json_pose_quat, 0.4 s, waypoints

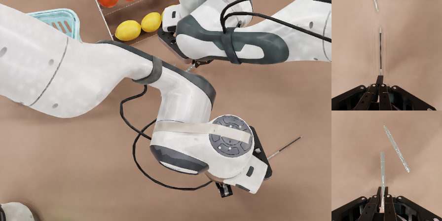R 522 44 43, -2 4 -100, 71 71 1, 8. L 173 -23 40, 3 3 -100, -94 -34 -4, 2. Camera 7 -2 851, 39 14 -91, 8 -99 -12
{"right": {"position": [0.522, 0.044, 0.043], "rotation": [0.015, -0.383, -0.924, -0.014], "gripper": 0.008}, "left": {"position": [0.173, -0.023, 0.040], "rotation": [0.021, -0.819, 0.573, -0.001], "gripper": 0.002}}

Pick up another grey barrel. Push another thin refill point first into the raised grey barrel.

{"right": {"position": [0.425, -0.068, 0.124], "rotation": [0.217, -0.559, -0.800, -0.024], "gripper": 0.000}, "left": {"position": [0.259, 0.024, 0.173], "rotation": [0.227, -0.716, 0.661, -0.012]}}
